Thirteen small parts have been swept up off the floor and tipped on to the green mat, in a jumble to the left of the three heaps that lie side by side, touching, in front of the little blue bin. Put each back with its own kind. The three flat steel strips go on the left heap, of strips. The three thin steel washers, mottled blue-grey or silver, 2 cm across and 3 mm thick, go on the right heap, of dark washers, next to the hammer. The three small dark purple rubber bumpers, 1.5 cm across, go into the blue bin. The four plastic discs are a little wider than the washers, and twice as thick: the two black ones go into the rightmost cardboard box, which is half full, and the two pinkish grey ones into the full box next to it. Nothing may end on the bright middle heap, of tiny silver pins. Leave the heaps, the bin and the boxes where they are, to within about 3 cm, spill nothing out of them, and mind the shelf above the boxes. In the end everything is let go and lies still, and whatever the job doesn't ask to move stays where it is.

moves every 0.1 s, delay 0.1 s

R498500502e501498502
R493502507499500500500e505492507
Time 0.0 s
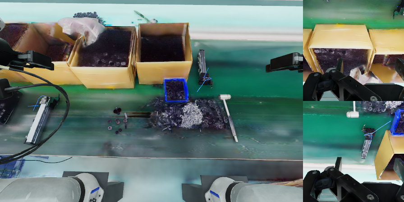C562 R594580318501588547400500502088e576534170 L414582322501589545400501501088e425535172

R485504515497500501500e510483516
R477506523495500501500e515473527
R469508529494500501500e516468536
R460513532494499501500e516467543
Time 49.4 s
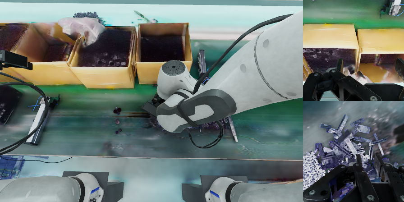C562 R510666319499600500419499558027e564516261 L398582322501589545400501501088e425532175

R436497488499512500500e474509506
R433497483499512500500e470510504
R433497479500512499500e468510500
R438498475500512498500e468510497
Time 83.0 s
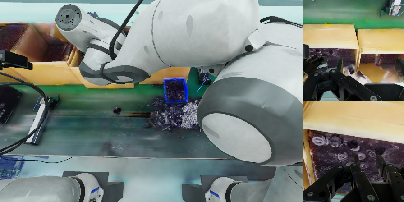C562 R443624369493589546401500485034e538534274 L398582322501589545400501501088e425532175

R501497485
R500498486
R499495484
R500493480
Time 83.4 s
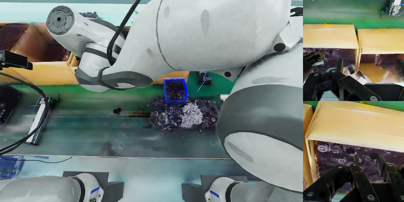C562 R443623363493589546401500485034e540530269 L398582322501589545400501501088e425532175

R501495489
R501498493
R500499492
R499497490
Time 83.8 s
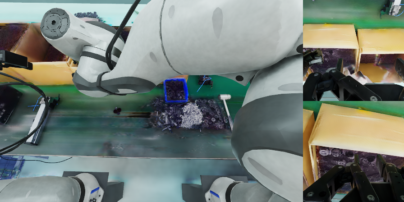C562 R443622359493589546401500485034e541527267 L398582322501589545400501501088e425532175

R500496492
R500498494
R500498493
R500497492
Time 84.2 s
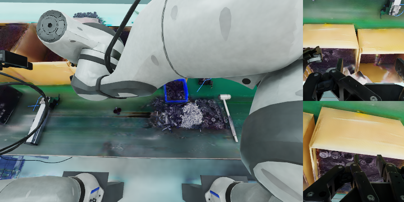C562 R442621356493589546401499485034e542526265 L398582322501589545400501501088e425532175

R501497494
R501499497
hold
hold
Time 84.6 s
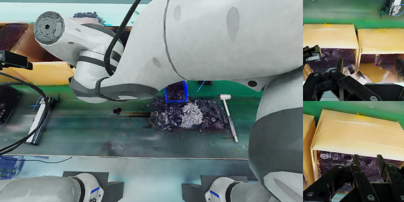C562 R443620354493589546401500485034e542525264 L398582322501589545400501501088e425532175

hold
R500501500500499499500e499500500
R500504499500497498500e499501501
R501509497499494496500e499502503
R501515495497492495500e499503505
R502518493496489494500e499504506
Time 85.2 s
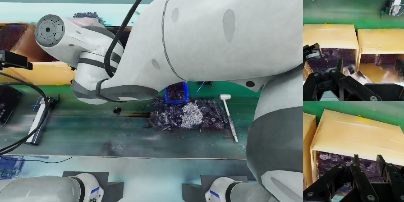C562 R443624353494589544403505478034e542526265 L398582322501589545400501501088e425532175

R502520492495486493500e499505507
R503523489494484492500e499505507
R503525488494483491500e499506509
R503526487493481491500e499507510
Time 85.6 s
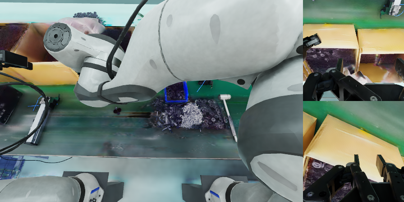C562 R445633349496593537411514456034e541528268 L398582322501589545400501501088e425532175

R503526486493480492500e500507510
R504526485492479492500e500507510
R504527483492478493500e501507510
R504526482491478493500e501507511
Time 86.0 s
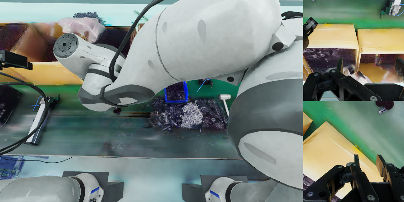C562 R446644342499597526432518429034e541531272 L398582322501589545400501501088e425532175

R504524483491478494500e502507511
R503522482491478495500e502507511
R502520482492479497500e502507510
R503519482492480497500e502506509
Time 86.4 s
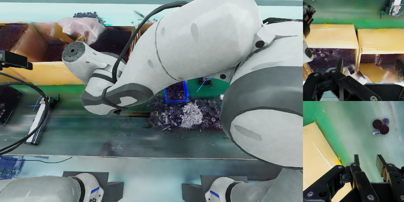C562 R448654335500599514460513409034e541534276 L398582322501589545400501501088e425532175

R503517483492481498500e502506509
R502515484492482499500e502506509
R502512486493484499500e503505508
R501510488495487500500e502505507
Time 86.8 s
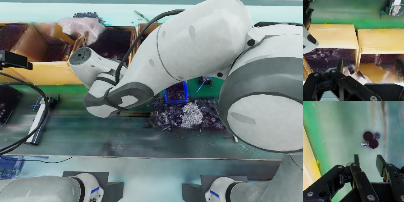C562 R450660329500600505486505401034e542536279 L398582322501589545400501501088e425532175

R500508489496490500500e501504505
R500506492496492500500e501503504
R500503496497495500500e501502503
Re501501502
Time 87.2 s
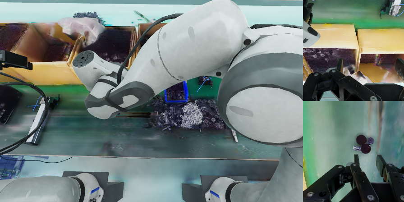C562 R450663326501600500497500400034e542537280 L398582322501589545400501501088e425532175

hold
hold
hold
hold
R499515499
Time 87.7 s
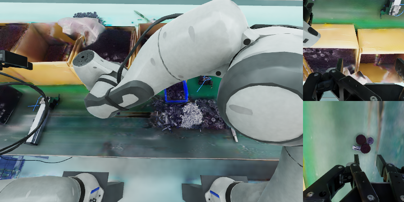C562 R450663325501600499497499400034e541539282 L398582322501589545400501501088e425532175

R498530498
R498529500
R498515502
R500503503
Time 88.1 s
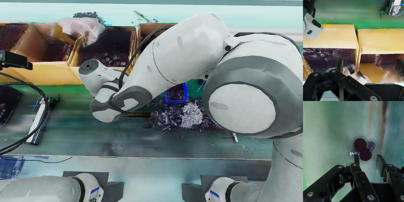C562 R449672325500600499498499400034e540542284 L398582322501589545400501501088e425532175

R500504501
R500507500
R499503501501500500466
R500501501501500500466
